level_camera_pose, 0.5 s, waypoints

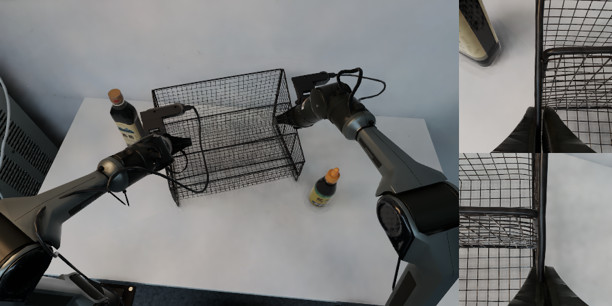R 170 621 490, -11 89 45, 97 1 23, 2. L -173 624 416, -14 78 60, 98 1 22, 2. Camera 789, 0 85 53, 100 0 0
R543655372489589545597501523002 L457656354486578560598501522002

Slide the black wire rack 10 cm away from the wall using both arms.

R542653364489587548598501522000 L456654345486577562598500522000
